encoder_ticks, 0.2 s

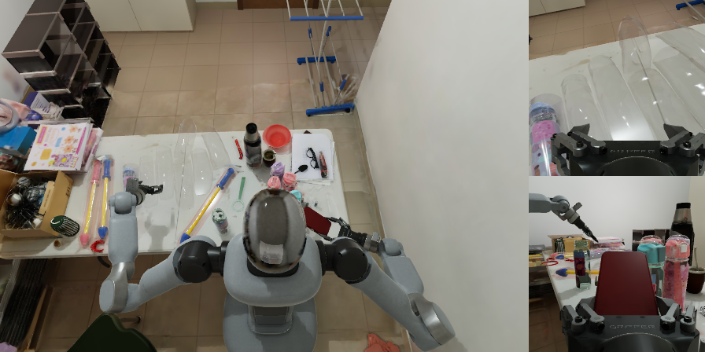R joints -119 41 46 101 42 29 -64, 229 -233 172, 42 90 -14, 90 -43 -1, 82. L joints 99 -37 -65 -95 -32 41 29, 459 580 160, 70 -1 -72, -13 -98 -11, 101. Camera -190 14 1410, 48 1 -88, 0 -100 -1
692,2520,2574,3198,2528,2383,1321,82,3177,1628,1306,971,1685,2518,2381,101

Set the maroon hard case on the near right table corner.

696,2522,2574,3163,2506,2377,1342,41,3140,1636,1332,1026,1660,2521,2350,101
